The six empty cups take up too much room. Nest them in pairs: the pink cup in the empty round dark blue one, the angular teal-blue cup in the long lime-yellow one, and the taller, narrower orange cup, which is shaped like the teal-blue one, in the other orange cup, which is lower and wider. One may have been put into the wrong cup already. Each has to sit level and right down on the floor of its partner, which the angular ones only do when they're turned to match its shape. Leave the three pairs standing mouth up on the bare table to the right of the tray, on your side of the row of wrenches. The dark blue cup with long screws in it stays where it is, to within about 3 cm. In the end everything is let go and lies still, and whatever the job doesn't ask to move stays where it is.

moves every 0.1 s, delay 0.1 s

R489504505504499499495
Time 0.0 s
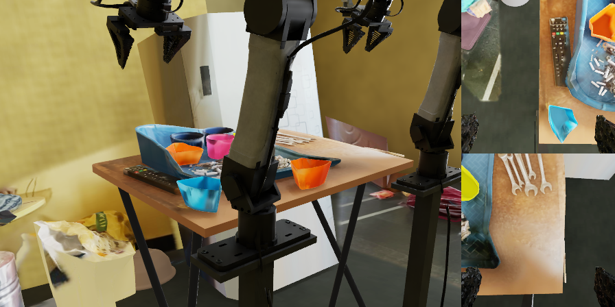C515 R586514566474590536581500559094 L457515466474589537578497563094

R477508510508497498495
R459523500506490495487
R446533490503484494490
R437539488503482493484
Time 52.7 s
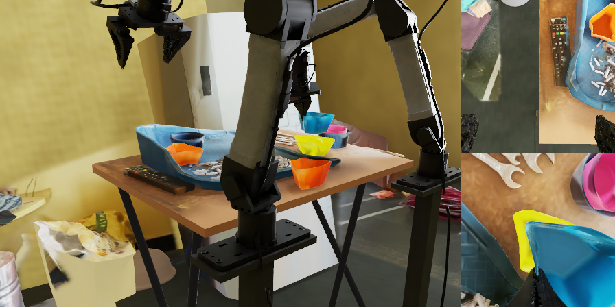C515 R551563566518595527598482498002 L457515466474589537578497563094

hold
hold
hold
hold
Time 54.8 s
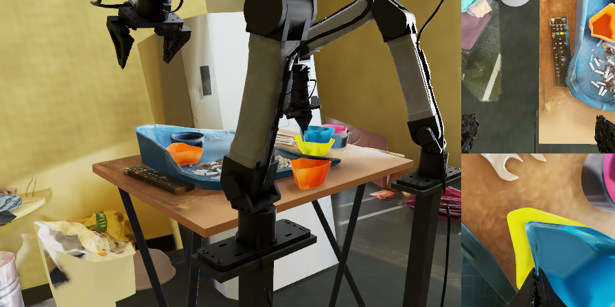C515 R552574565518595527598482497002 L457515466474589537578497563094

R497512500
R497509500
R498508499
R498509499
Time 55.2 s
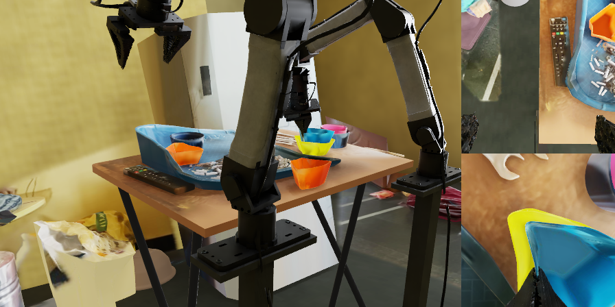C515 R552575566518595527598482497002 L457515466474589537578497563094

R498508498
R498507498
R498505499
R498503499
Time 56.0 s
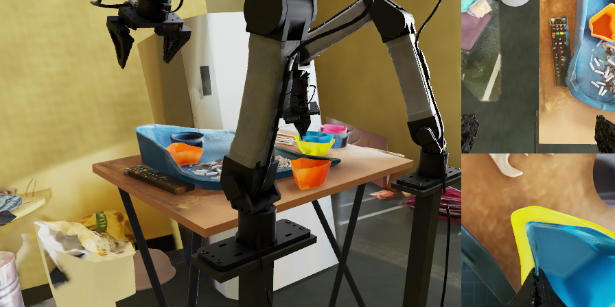C515 R551577565516595527599485496002 L457515466474589537578497563094

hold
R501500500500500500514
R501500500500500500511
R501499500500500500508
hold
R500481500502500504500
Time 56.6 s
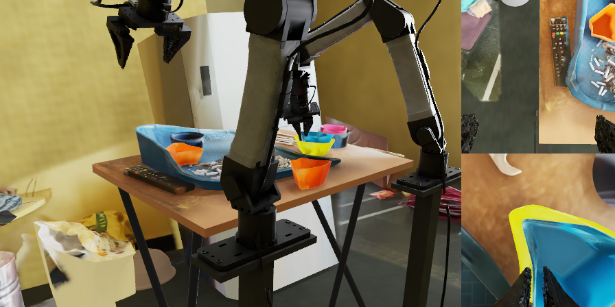C515 R551577565516595526599484496013 L457515466474589537578497563094

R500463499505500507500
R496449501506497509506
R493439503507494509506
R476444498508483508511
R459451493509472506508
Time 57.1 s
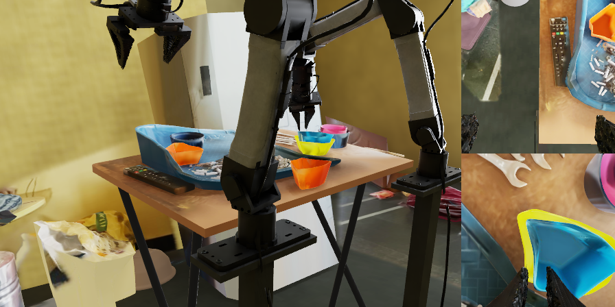C515 R550567566509595531600492497020 L457515466474589537578497563094

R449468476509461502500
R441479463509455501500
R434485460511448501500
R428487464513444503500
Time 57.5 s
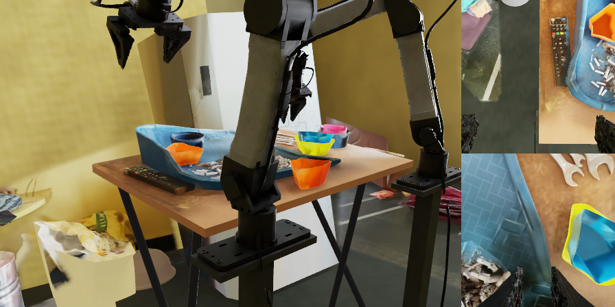C515 R536562557497593536595492531025 L457515466474589537578497563094

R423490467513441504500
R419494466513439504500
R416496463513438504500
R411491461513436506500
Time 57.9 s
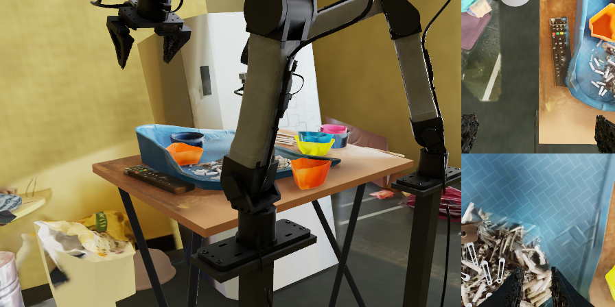C515 R517564546478591535565487575025 L457515466474589537578497563094

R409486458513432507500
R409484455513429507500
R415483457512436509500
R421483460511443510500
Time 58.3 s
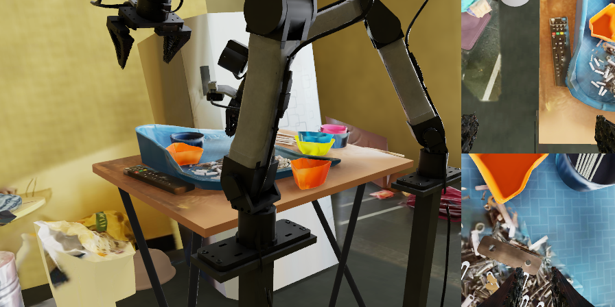C515 R494566535459589523510480597025 L457515466474589537578497563094

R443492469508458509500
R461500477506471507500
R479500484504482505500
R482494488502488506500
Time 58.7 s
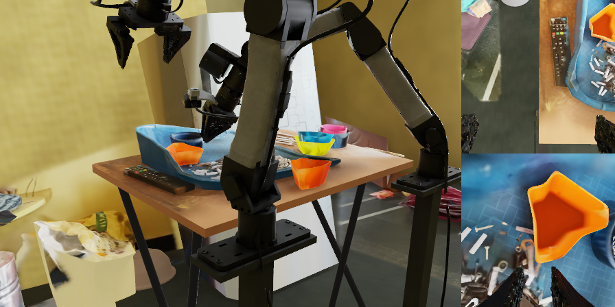C515 R481569529452587511475475594025 L457515466474589537578497563094

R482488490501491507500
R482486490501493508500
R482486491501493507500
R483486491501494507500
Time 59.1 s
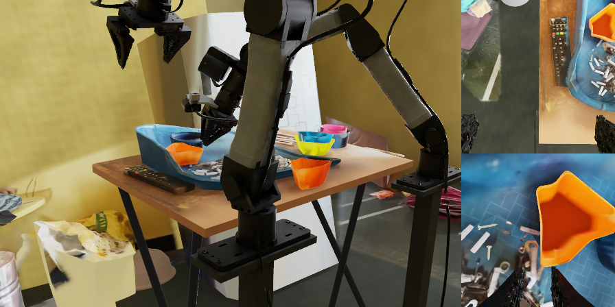C515 R481570528452587509471474592025 L457515466474589537578497563094

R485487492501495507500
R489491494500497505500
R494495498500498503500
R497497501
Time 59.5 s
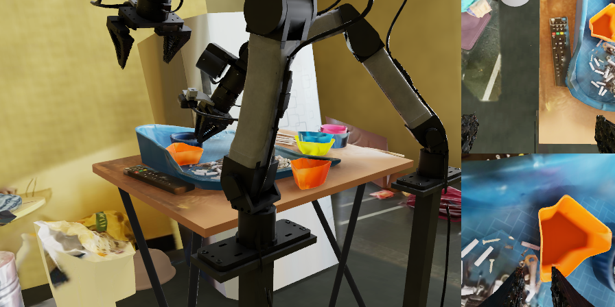C515 R477567525447584507468472590025 L457515466474589537578497563094

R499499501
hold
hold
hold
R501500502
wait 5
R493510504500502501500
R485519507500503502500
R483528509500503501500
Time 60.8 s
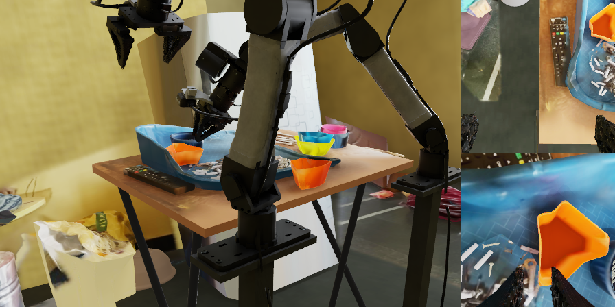C515 R475568526445583507468471590025 L457515466474589537578497563094

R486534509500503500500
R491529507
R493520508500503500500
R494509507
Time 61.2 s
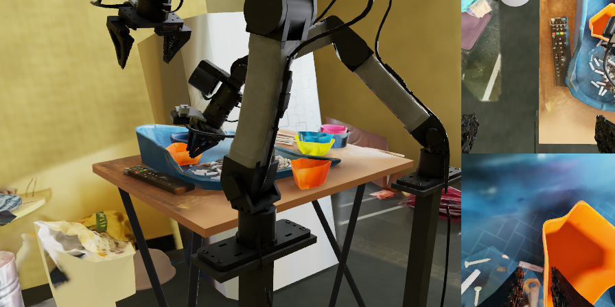C515 R472578526447585507467472590025 L457515466474589537578497563094

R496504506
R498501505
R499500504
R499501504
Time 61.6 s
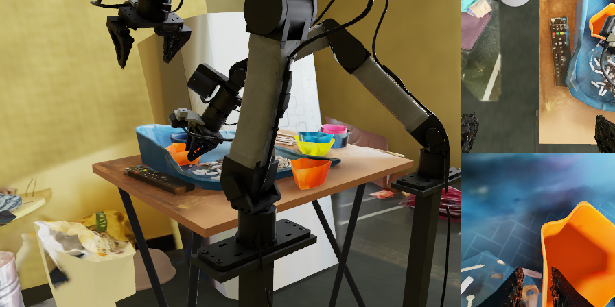C515 R471580527447585507468472590025 L457515466474589537578497563094

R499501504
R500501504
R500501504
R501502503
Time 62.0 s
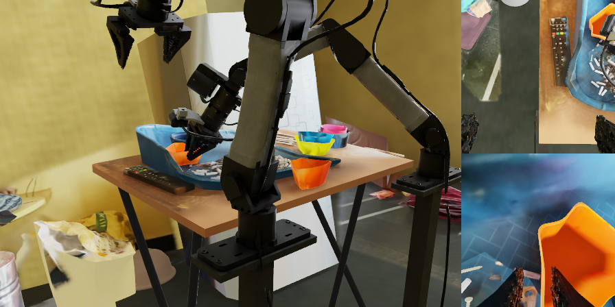C515 R471579527446584507469472591025 L457515466474589537578497563094

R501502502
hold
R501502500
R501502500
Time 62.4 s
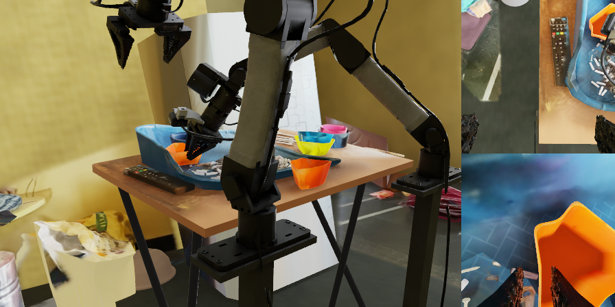C515 R470579528446584508470472591025 L457515466474589537578497563094

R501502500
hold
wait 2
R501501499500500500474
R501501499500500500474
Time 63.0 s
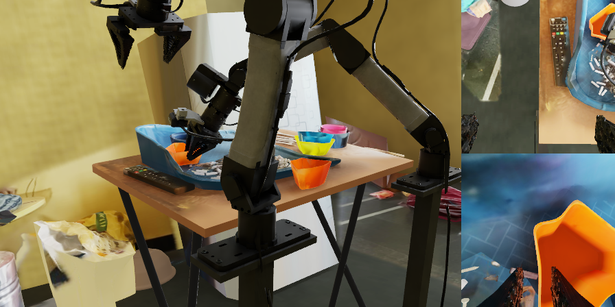C515 R470580528446584508470472591009 L457515466474589537578497563094

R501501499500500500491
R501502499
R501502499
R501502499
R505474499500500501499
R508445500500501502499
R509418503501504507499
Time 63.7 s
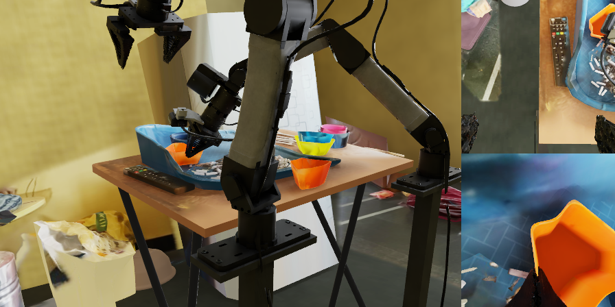C515 R470579528446584509470472591002 L457515466474589537578497563094

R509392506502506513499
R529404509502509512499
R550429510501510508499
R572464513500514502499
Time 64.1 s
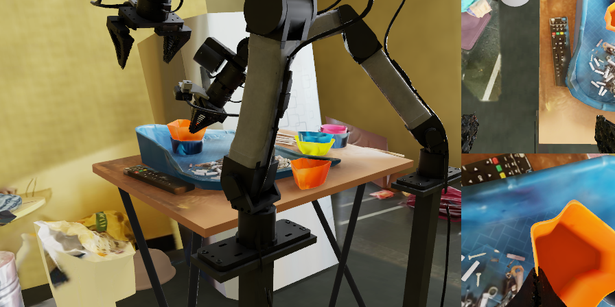C515 R478558529442581512478470593002 L457515466474589537578497563094

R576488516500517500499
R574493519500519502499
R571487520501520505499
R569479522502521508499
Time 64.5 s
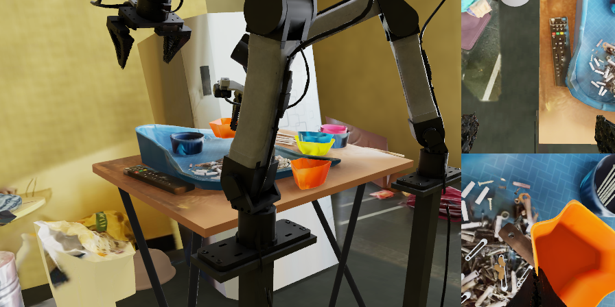C515 R503563531452586518489473596002 L457515466474589537578497563094

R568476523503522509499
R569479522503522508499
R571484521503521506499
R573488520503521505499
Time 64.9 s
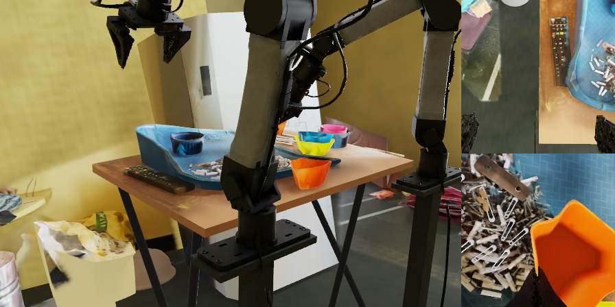C515 R527561537455584529509473596002 L457515466474589537578497563094

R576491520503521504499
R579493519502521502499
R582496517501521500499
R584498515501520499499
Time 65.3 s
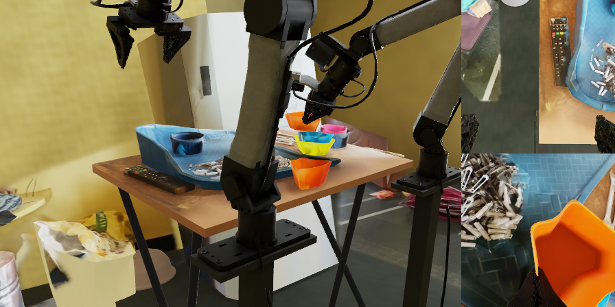C515 R554560544459581541534472590002 L457515466474589537578497563094

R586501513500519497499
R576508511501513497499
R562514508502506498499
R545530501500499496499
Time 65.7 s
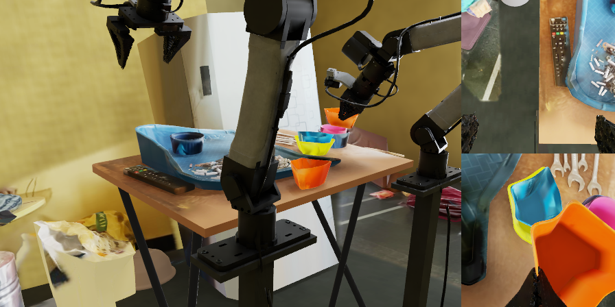C515 R577560551468580551554471579002 L457515466474589537578497563094

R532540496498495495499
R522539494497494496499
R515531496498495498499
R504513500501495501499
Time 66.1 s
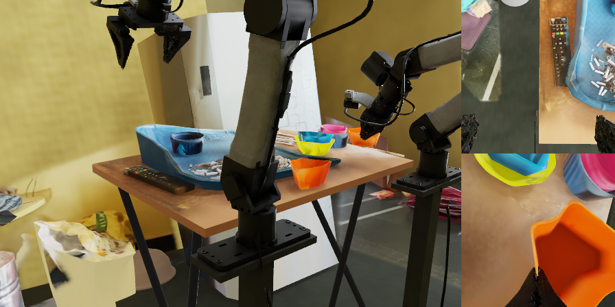C515 R591574549478585547557472577002 L457515466474589537578497563094

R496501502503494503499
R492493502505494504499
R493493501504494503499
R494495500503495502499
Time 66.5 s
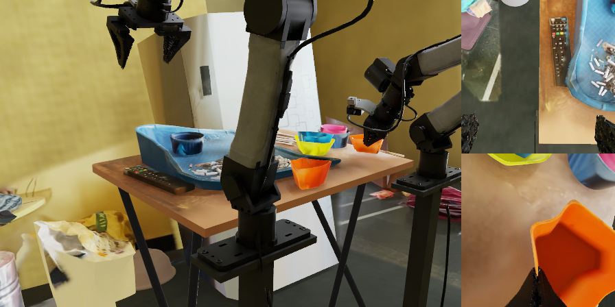C515 R593577550477585547556472578002 L457515466474589537578497563094

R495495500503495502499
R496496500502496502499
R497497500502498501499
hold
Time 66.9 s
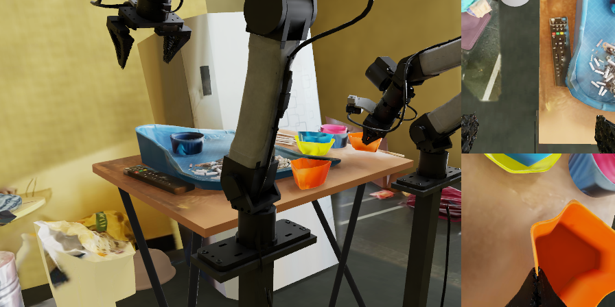C515 R591576550474584548554471579002 L457515466474589537578497563094

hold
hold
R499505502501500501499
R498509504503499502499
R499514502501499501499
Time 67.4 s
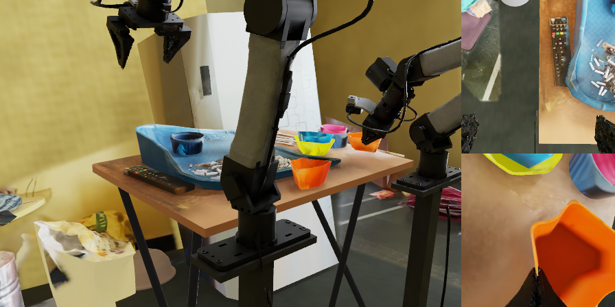C515 R591578550474583548553471579002 L457515466474589537578497563094

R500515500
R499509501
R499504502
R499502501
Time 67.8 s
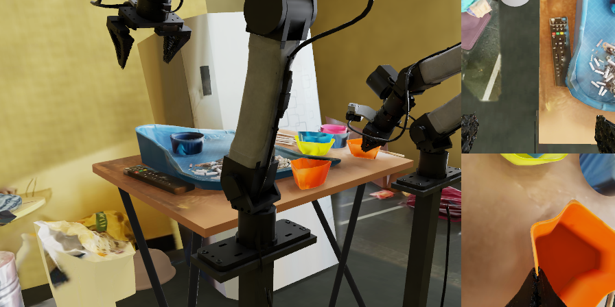C515 R591581549472583549553470580002 L457515466474589537578497563094

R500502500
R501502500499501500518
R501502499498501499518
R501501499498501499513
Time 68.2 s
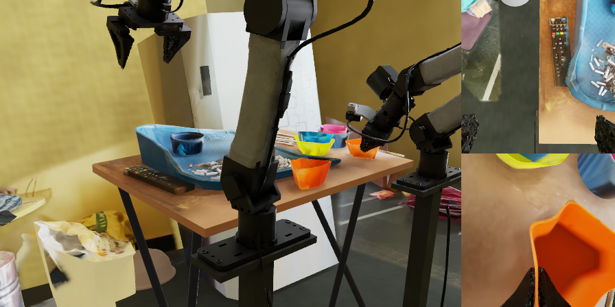C515 R591581550472582550553470579012 L457515466474589537578497563094

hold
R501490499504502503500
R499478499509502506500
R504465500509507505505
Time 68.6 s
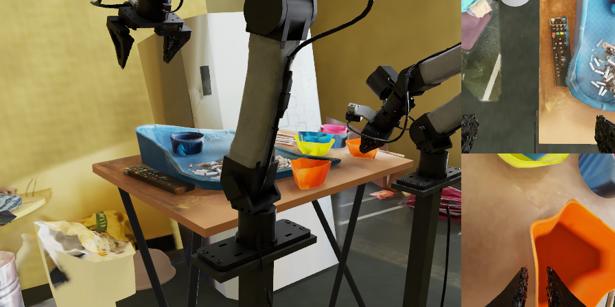C515 R591580550471581551553469579018 L457515466474589537578497563094

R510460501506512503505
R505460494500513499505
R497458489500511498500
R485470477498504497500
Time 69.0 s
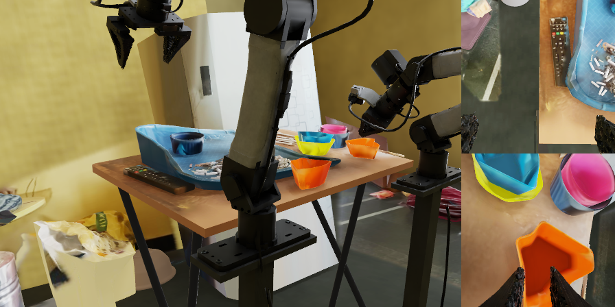C515 R588567550467574559558466574024 L457515466474589537578497563094

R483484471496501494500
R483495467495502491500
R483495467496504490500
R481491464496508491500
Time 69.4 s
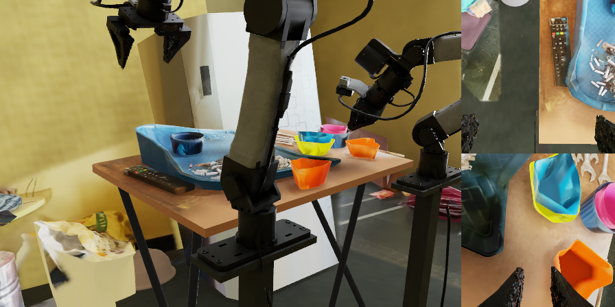C515 R577562538465578551547467582025 L457515466474589537578497563094

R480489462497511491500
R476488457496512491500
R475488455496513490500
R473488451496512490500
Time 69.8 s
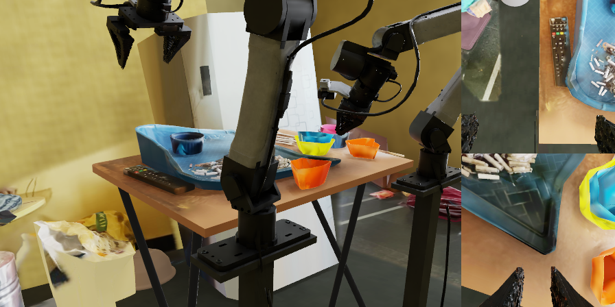C515 R563562519475587542540470587025 L457515466474589537578497563094

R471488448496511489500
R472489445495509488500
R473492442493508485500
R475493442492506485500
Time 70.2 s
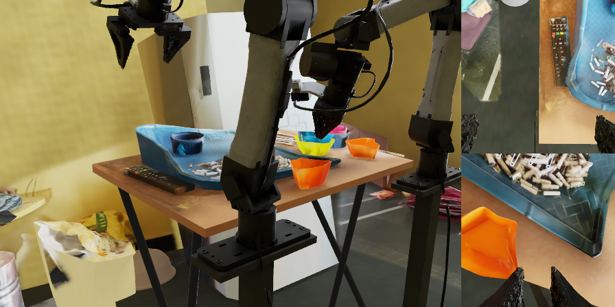C515 R548559501482591537541473587025 L457515466474589537578497563094

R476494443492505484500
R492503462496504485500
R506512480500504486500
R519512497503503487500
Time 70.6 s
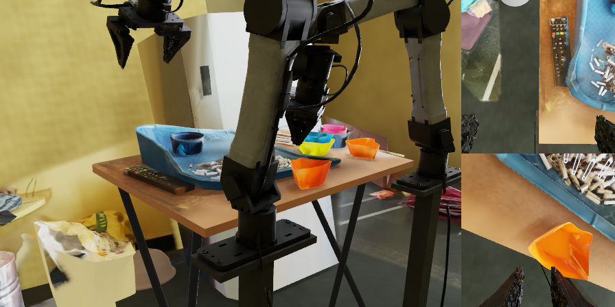C515 R534559483489596526540480589025 L457515466474589537578497563094

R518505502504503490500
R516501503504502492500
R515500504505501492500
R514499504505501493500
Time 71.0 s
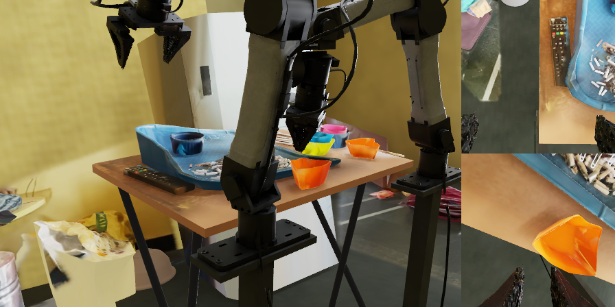C515 R535562482493596525541480589025 L457515466474589537578497563094

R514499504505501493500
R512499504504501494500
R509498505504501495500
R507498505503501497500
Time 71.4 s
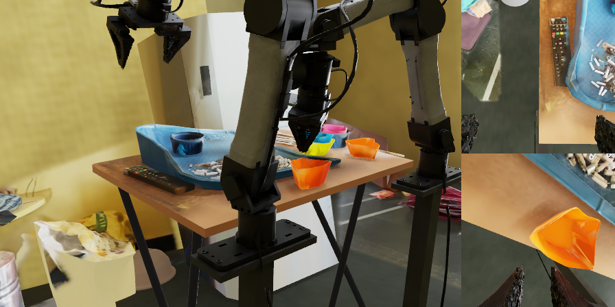C515 R538562482497596527541476588025 L457515466474589537578497563094

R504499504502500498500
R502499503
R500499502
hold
